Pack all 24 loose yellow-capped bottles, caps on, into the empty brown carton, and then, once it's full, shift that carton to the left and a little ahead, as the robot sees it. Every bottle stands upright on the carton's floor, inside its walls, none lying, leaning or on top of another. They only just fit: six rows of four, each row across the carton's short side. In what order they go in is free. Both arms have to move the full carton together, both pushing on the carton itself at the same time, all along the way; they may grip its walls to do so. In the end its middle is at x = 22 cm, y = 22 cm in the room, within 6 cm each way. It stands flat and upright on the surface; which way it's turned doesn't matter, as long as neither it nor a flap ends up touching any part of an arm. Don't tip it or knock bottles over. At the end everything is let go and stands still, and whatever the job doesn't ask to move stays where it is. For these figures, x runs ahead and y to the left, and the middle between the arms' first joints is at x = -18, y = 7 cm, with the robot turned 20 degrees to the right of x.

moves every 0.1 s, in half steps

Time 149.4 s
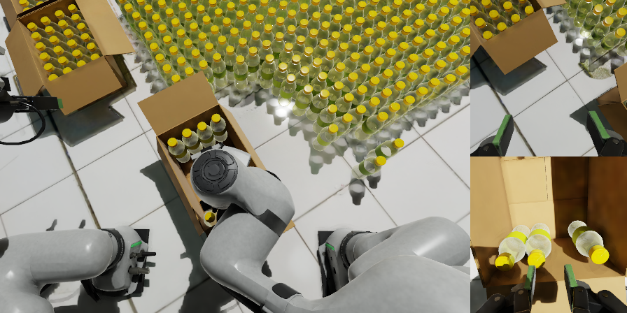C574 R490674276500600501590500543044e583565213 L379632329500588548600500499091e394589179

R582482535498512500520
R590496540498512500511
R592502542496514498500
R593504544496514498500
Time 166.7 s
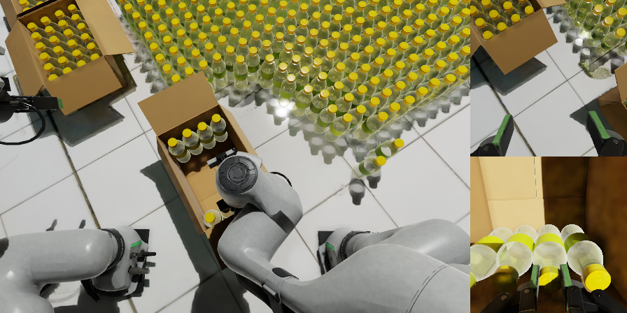C574 R497691277500600500588500548030e579565215 L379632329500588548600500499091e394589179

R504504500500500498508
R504504500500500498508
R504502500
hold
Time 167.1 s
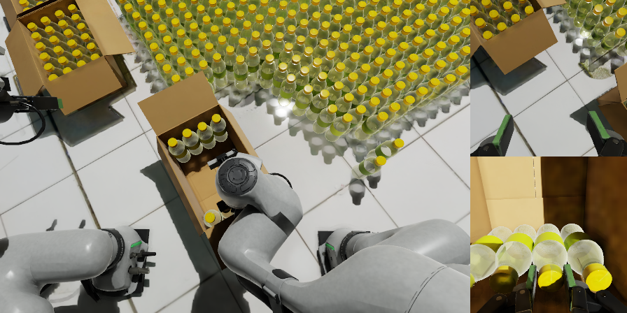C574 R497691276500600500588500548037e579565215 L379632329500588548600500499091e394589179

R502498504
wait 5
R498482502
R498464504
R497432508
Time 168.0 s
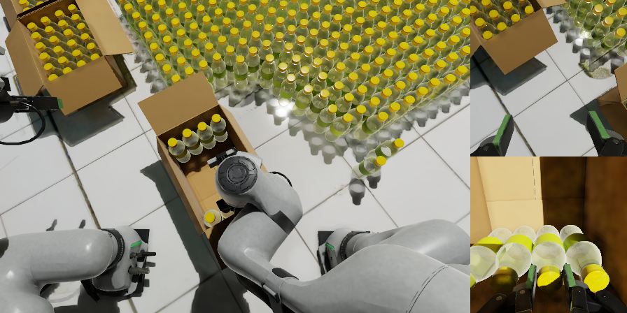C574 R497690277500600500588500547037e579565215 L379632329500588548600500499091e394589179

R499404510
R510404525498502500500
R520416539500506500500
R533444556498510500518
